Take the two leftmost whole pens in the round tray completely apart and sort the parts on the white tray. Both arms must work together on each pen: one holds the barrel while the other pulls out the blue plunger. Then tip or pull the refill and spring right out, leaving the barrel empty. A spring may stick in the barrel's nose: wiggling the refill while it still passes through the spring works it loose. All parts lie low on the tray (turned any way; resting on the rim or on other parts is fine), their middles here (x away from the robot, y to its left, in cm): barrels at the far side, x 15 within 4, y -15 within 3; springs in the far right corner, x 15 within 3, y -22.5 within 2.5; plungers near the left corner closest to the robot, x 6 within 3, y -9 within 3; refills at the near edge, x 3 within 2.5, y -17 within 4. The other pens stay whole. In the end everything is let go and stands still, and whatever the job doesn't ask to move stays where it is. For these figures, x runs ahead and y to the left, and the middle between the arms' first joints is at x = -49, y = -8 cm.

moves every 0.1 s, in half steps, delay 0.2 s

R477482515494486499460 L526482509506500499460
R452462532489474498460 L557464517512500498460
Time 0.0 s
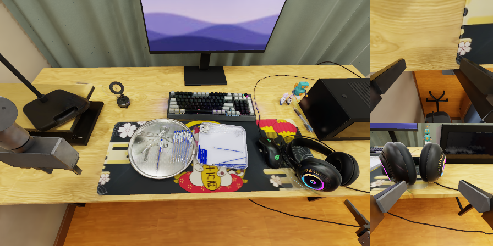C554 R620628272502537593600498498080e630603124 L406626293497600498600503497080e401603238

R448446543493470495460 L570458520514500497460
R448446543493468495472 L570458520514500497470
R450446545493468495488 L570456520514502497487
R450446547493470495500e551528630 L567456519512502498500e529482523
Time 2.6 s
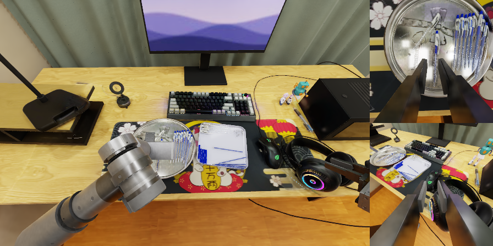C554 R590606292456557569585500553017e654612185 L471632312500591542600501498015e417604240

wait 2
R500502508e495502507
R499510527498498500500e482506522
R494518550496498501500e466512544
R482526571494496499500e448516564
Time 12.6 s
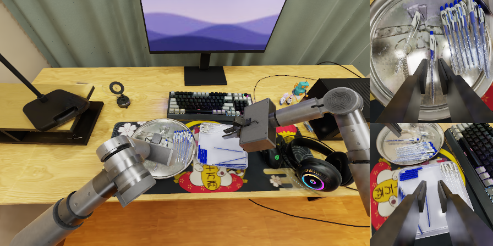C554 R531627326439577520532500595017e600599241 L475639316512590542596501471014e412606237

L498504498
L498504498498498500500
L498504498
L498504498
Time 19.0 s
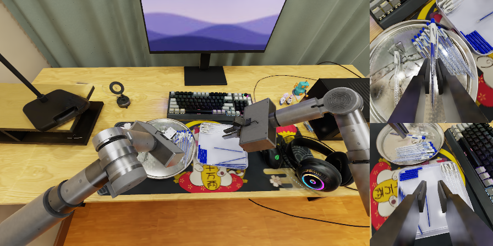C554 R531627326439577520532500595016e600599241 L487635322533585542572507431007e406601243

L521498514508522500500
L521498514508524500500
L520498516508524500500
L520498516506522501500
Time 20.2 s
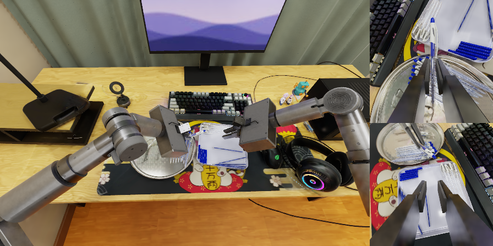C554 R531627326439577520532500595016e600599241 L501634330552579534530521407007e405593251

L513498512504514501500
L507496507504508499500e511500502
L507494505506512499500e507498503
L511492504506520499500
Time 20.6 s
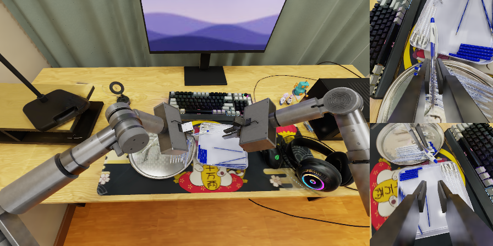C554 R531627326439577520532500595016e600599241 L503634332555577531520524405007e405591253

L509492506506522501500
L508488511508522500500
L508490511508522500500
L508490509508522500500
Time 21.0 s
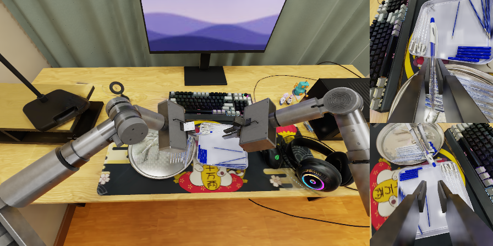C554 R531627326439577520532500595016e600599241 L506633331560576525503528404007e406588255

L508490509506524501500
L510490508506524501500
L510488510508522500500
L510488510508522500500
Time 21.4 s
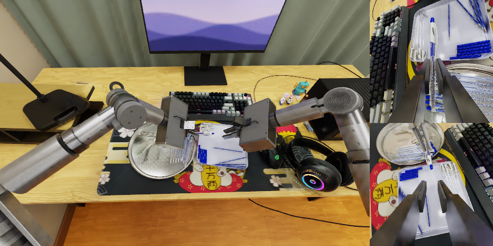C554 R531627326439577520532500595016e600599241 L508632333564575517486534407007e407583259

L507492507504512499500
L503494504
hold
hold
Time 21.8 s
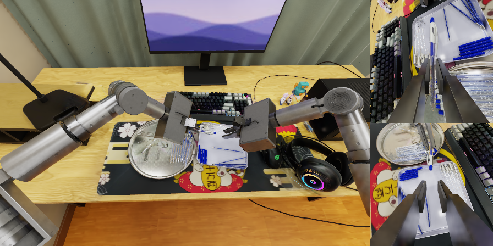C554 R531627326439577520532500595016e599599241 L509631334565574513477537410007e409580261

hold
R490506502
R480512504
R476512503
R478512502
R478512504
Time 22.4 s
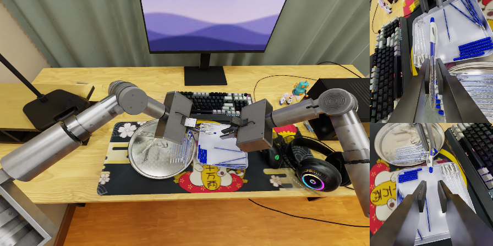C554 R528629327439577520532500595016e598598241 L509631334565574513477537410007e409580261

R476512505
R482506502
R490502500
R496500501
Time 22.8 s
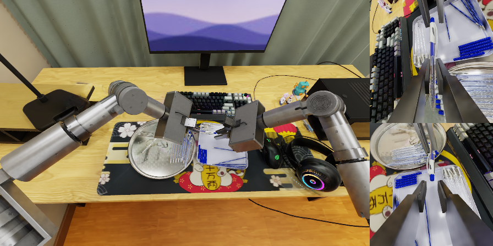C554 R523631328439577520532501595016e596598242 L509631334565574513477537410007e409580261

hold
R500500500500500500484
R500500500500500500484
hold
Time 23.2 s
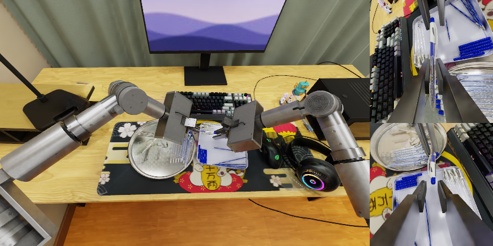C554 R523631328439577520532500595004e595598242 L509631334565575513476537410007e409580261

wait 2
R502500500
R506498499
R517498494
R525496491
R527496492
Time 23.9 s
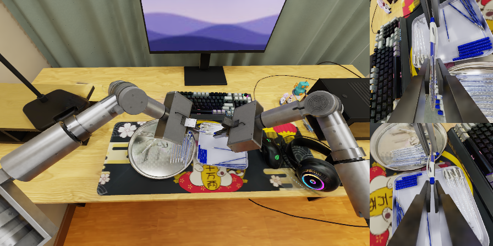C554 R524630328439577520531500595004e596598241 L509631333566574513476537410007e409580261

R529496492
R529496492
R529496492
R527496492
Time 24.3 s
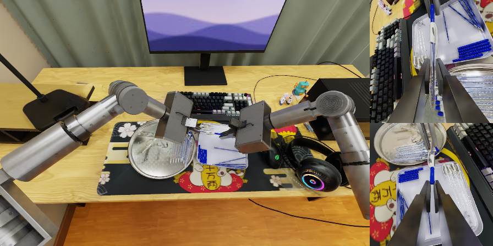C554 R529629326439577520531500595004e599600240 L509631333566574513476537410007e409580261

R527496492
R529496492
R529496492
R516504487500500502497
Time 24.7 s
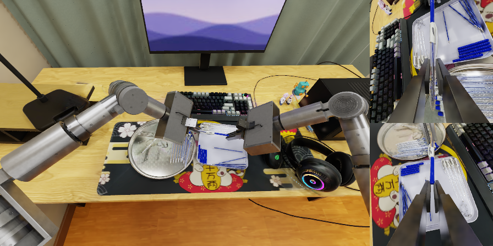C554 R535628324439577520531500595004e602601239 L509631333566574513476536410007e409580261

R505510483501498504497
R496514478501496504497
R490514482
R486516482498496502497
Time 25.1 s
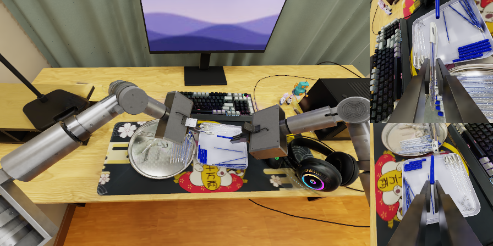C554 R536629320437575519530500595004e604604236 L509631333566574513476536410007e409580261

R484514483501494504497
R482514483501496504497
R482516483501496504497
R483516485
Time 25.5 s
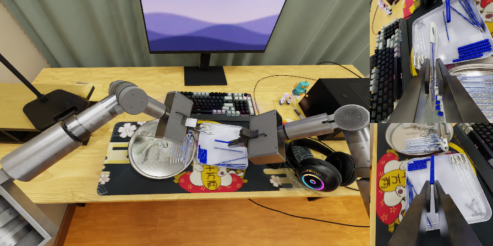C554 R534632318435574518527500596004e603606233 L509631333566574513476536410007e409580261

R483518485499496504497
R481516486499496504497
R481516488501496504497
R482516490501496504497
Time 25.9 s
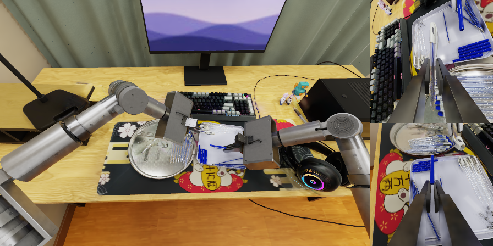C554 R530635315432572517525501597004e602608230 L509631333566574513476536410007e409580261

R482518490500496502497
R480518492501496504497
R480518492499496504497
R481518496500496502497
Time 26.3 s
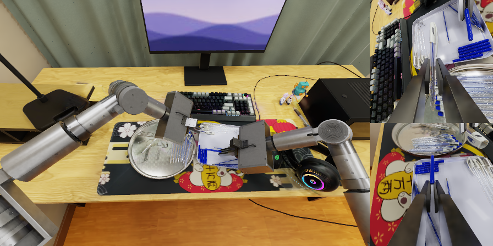C554 R525638313430570516522500598004e600608229 L509631333566574513476536410007e409580261

R480516500501496504497
R487512498
R498510498
R500504500500500500514
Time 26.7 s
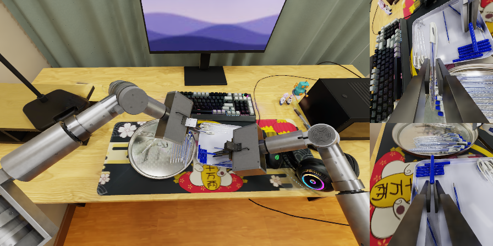C554 R522642313428568514519500598004e599609228 L509631333566574513476536410007e409580261

R500502500500500500510
hold
hold
hold
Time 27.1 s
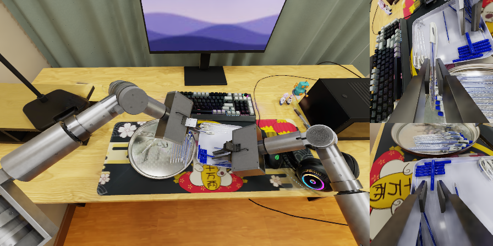C554 R522642313428568514519500598014e599609228 L509631333566574513476536410007e409580261

hold
R509492496
R519484494
R509490506500500500486
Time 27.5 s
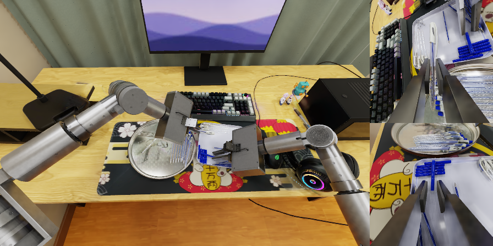C554 R522642312428568513518501598014e599609228 L509631333566574513476536410007e409580261

R502498518500500500486
R495486534498508492500
R491472547497516486500
R486464550497516486500
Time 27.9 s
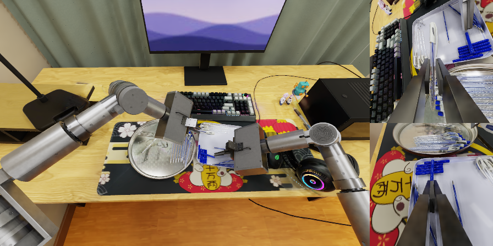C554 R524641315430570514522502598000e598607231 L509631333566574513476536410007e409580261

R486464550497518484500
R490476529500510492500
R493488507
hold
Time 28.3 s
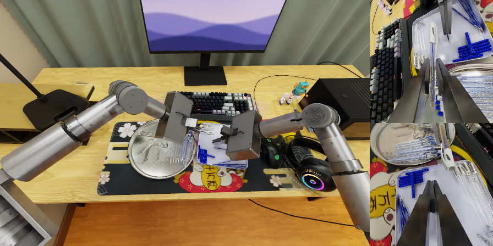C554 R521634325439576521533500594000e595602237 L509631333566574513476536410007e409580262

hold
L494494493504500511500
L489490488506500521500
L490486484509502523500
L489484486509500525500
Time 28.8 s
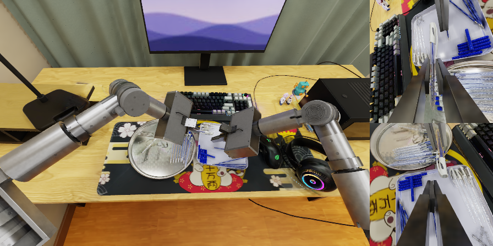C554 R521634325439576521533500594000e594601238 L508630332560579515474536411007e409578262

L496482491510500527500e531496504
L502478498512502526500e550496504
L515474495511502524500
L511478496510502529500
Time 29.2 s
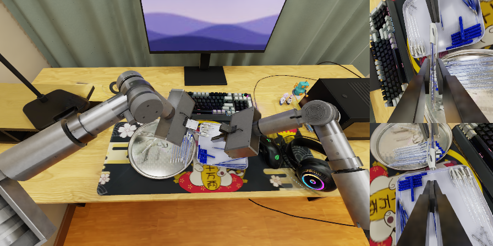C554 R521634325439576521533500594000e594601238 L505627331542588521467537413007e414575264

L512474500510502529500
L512474500510500527500e569486500
L512484498507502515500e547504492
L517496492
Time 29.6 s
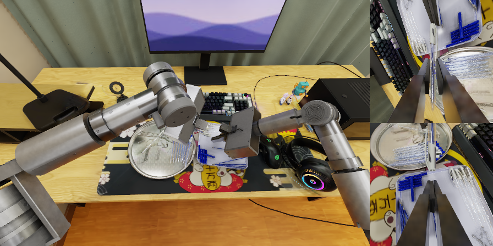C554 R521634325439576521533500594000e594601238 L505621332521593529459535416007e423570266

hold
hold
hold
hold
